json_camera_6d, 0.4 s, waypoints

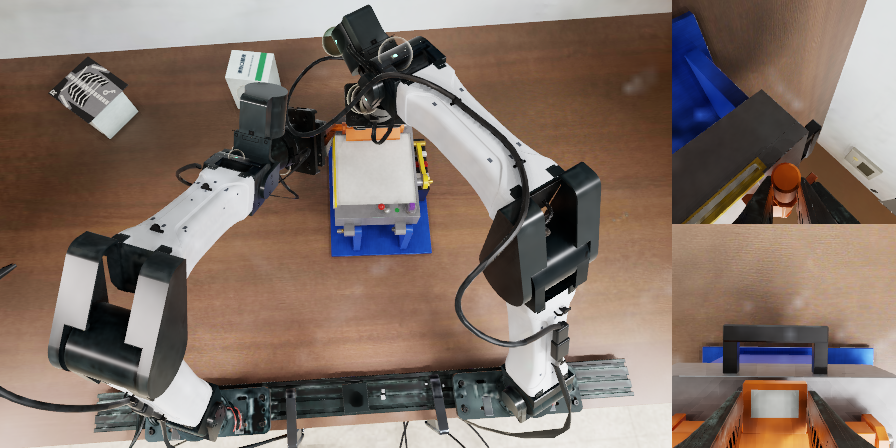R 64 -191 740, 0 -8 100, 100 -2 -1, 29. L -12 -165 742, 56 -39 73, -3 -89 -45, 11. Camera 791, -1 -31 -95
{"right": {"position": [0.064, -0.191, 0.740], "rotation": [-0.024, -0.997, -0.080, 1.000, -0.024, -0.005], "gripper": 0.029}, "left": {"position": [-0.012, -0.165, 0.742], "rotation": [-0.830, -0.225, 0.511, -0.035, -0.893, -0.450], "gripper": 0.011}}

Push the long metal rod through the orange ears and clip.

{"right": {"position": [0.064, -0.191, 0.740], "rotation": [-0.026, -0.996, -0.081, 1.000, -0.025, -0.006], "gripper": 0.042}, "left": {"position": [-0.012, -0.165, 0.742], "rotation": [-0.830, -0.225, 0.511, -0.035, -0.893, -0.449], "gripper": 0.000}}
